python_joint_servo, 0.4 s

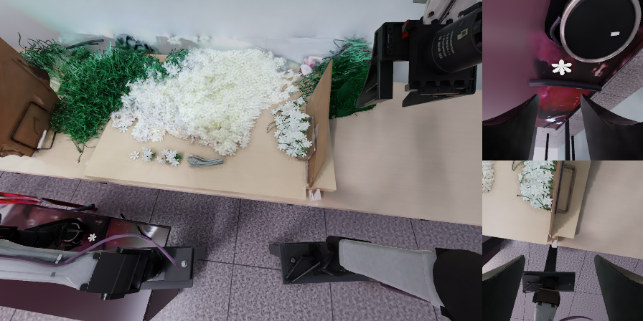R joints -10 86 111 -87 -6 -11, 279 -271 319, 48 1 -88, 3 -100 0, 87. L joints 81 162 103 -32 0 -19, 77 634 -214, 0 -2 -100, 99 17 0, 52. Camera 52 2 564, 41 -3 -91, -3 -100 2
right.servo_j([-0.183, 1.499, 1.932, -1.515, -0.097, -0.184])
right.gripper.move(0.087)
left.servo_j([1.406, 2.835, 1.800, -0.556, 0.001, -0.331])
left.gripper.move(0.052)

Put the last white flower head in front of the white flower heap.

left.servo_j([1.400, 2.990, 1.899, -0.510, 0.007, -0.338])
